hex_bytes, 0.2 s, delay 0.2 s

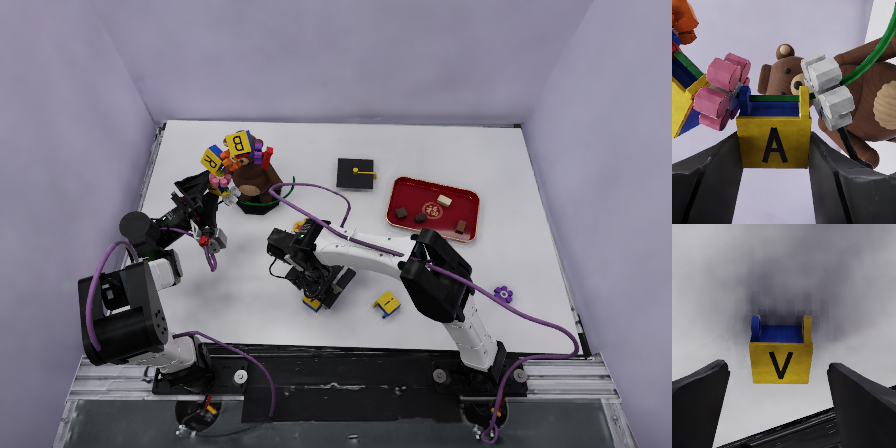R -48 912 355, 10 98 14, 80 0 -60, 69. L -271 727 540, 74 -7 67, 19 98 -11, 43. Camera 949, 0 86 52, 100 0 0

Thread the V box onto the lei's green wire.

7F980383F8008008003217FB8007FF8037F67FDFFF
